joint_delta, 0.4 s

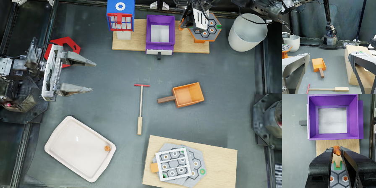R joints -48 16 5 29 52 -66, 303 -86 114, -4 49 -87, 100 7 0, 8. L joints 2 -56 72 1 -15 -4, 9 177 272, 2 -100 -3, -100 -2 6, 65. Camera -225 24 916, 29 2 -96, 10 -99 1

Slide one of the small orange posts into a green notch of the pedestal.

R498489501503498497492
